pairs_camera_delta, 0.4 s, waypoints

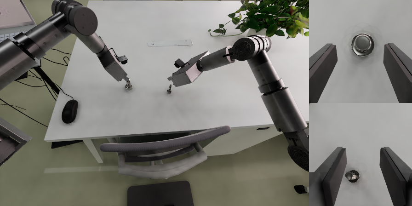R 80 -117 619, -51 7 86, 66 -61 44, 28. L -133 -121 613, 28 33 90, 51 74 -43, 37. Camera 560, 5 -53 -85

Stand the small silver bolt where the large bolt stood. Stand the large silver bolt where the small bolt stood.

R: position x=+18 y=+22 z=-29 rotation rx=+8.6 ry=-7.6 rz=+3.4 | L: position x=+0 y=+0 z=+0 grip=+1
